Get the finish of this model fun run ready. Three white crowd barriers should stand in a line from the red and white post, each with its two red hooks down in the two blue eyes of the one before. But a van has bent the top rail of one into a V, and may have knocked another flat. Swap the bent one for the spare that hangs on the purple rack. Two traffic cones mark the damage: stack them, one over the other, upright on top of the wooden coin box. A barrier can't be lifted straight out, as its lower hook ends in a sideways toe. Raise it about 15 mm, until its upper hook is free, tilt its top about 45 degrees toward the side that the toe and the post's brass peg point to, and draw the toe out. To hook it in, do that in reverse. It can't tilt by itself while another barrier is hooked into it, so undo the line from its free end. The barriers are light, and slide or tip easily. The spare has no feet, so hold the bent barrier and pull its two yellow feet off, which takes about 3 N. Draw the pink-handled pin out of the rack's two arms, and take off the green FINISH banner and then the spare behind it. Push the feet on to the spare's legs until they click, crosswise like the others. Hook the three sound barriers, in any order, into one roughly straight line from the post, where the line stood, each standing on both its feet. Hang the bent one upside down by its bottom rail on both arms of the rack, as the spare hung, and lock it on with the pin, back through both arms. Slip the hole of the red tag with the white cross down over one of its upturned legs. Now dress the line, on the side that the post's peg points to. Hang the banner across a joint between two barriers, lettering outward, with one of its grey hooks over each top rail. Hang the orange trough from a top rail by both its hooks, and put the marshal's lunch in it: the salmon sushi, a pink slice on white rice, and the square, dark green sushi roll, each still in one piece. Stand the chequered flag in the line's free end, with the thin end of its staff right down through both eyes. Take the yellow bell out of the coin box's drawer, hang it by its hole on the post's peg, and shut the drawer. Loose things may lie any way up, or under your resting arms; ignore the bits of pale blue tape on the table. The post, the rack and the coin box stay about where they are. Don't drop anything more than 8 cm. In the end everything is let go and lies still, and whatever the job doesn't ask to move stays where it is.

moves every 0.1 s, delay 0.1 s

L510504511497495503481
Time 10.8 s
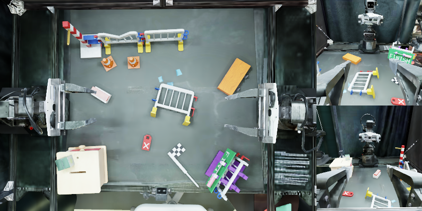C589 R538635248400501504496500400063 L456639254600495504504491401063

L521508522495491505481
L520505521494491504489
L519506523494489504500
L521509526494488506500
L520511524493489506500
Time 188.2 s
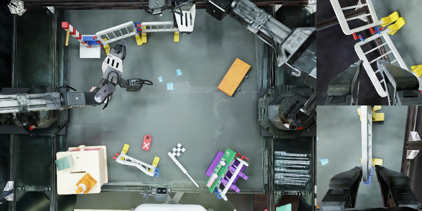C589 R510688325479598499505500400021 L470677306534542584468589468021

R499496493507499504500
R498497494508499504500
R499499496505499503479
R499501498502499501479
R500503500501500500491
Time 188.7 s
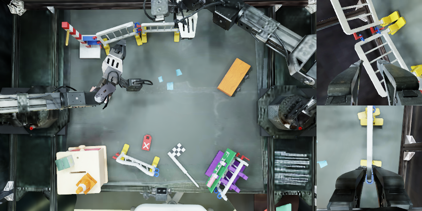C589 R509686323474596507505509401009 L470677306534542584468589468021

R501503500500500500493
R500502500500500500493
R501502500500500499493
R500500503
R500499505499500499493
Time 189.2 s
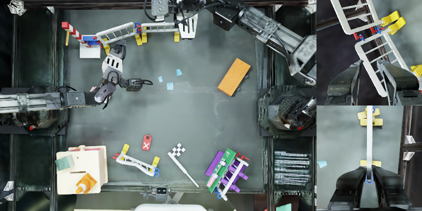C589 R509686323473596508505509401008 L470677306534542584468589468021

R499498507
R498498509497501499493
R497500509495501497493
R498500509494501496493
R499500509494501496493
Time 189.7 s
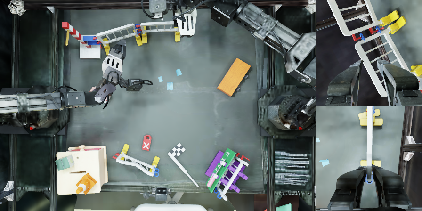C589 R509684324476597504507505400008 L470677306534542584468589468021

R500501508496501498493
R500502507498502499493
R500503505
R499504503
R498503503
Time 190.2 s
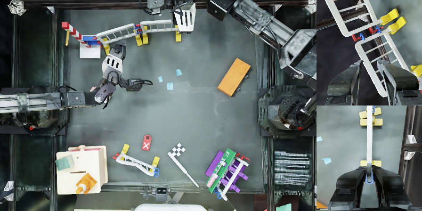C589 R509683324479598500507501400008 L470677306534542584468589468021

R499504504
R499504503
R499503504
R499504503
R499504504
R499504503
R499504504
R499504504
R499504504
R499503504
R499504504
R499503503
R500500503
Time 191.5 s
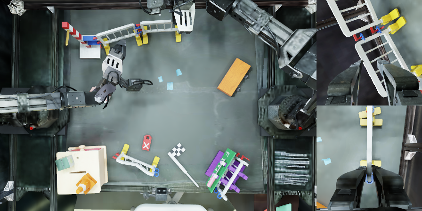C589 R509684324479598500506501400008 L470677306534542584468589468021

R500500502
R500500503
R500500502
R500500502
hold
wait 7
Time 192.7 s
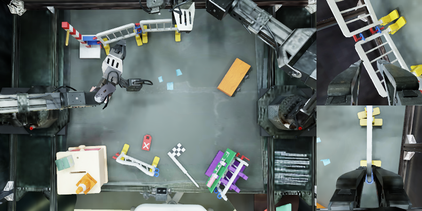C589 R508684325479598500506501400008 L470677306534542584468589468021

hold
R504501499498500501493
R507503499497500502493
R506505495
R504505490
R501501486
R502498485
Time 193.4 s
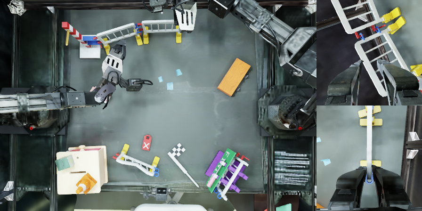C589 R510686325477597497504498400008 L470677306534542584468589468021

R502497484
R501497482
R500497482
R501498483
R501497483
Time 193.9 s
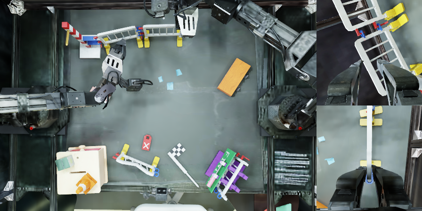C589 R511686321477597497504498400008 L470677306534542584468589468021

R501498482
R500498482
R500499482
R500499486
R499499492
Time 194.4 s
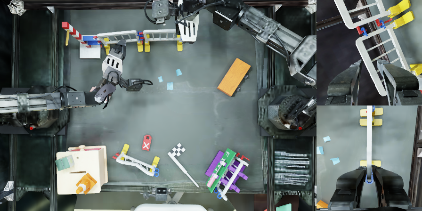C589 R511686317477597497504498400008 L470677306534542584468589468021

R500499497
R500500500
R500499502
R499500500
hold
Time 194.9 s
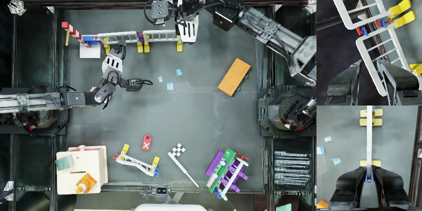C589 R511686316477597497504498400008 L470677306534542584468589468021

R500501498
R499501497
R499501497
R499501497
R499501497
R500501498
R500501498
hold
R501504498
R501506497
R502510495499499499493
R502509494
R502507494499499499515
